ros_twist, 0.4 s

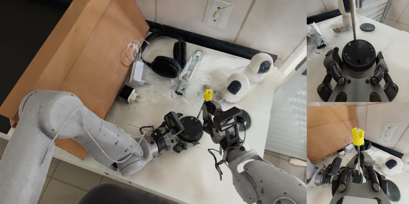R 507 -46 208, 65 75 -5, 75 -66 -1, 5. L 480 -28 29, 74 -62 -25, -64 -77 0, 102. Camera 177 -13 904, 37 15 -92, 37 -93 0

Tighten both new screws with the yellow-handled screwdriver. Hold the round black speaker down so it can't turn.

right_twist: {linear: {x: -0.006, y: 0.003, z: -0.004}, angular: {x: 0.00, y: 0.00, z: 0.00}}
right_gripper: {position: 0.000}
left_twist: {linear: {x: 0.000, y: 0.000, z: 0.000}, angular: {x: 0.00, y: 0.00, z: 0.00}}
left_gripper: {position: 0.061}
